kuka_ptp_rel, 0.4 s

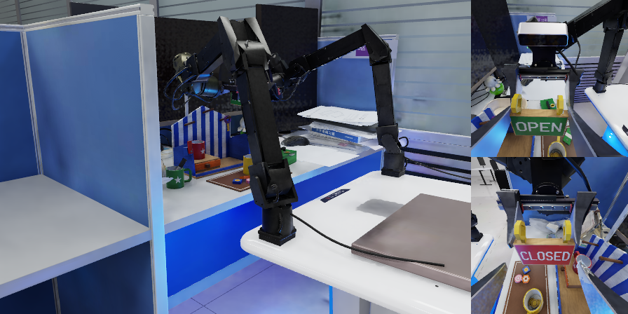R joints 18 97 75 -9 -62 -32, 371 -27 242, 10 96 -27, 99 -10 1, 88. L joints -19 109 90 -17 75 39, 378 4 265, -12 -98 -14, -99 13 -2, 71. Camera -442 910 365, 65 -71 -25, -74 -68 0

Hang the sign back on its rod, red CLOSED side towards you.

R: PTP_REL {A1 1.67, A2 0.87, A3 1.16, A4 -0.14, A5 1.29, A6 0.14}
L: GRIP(58.9)
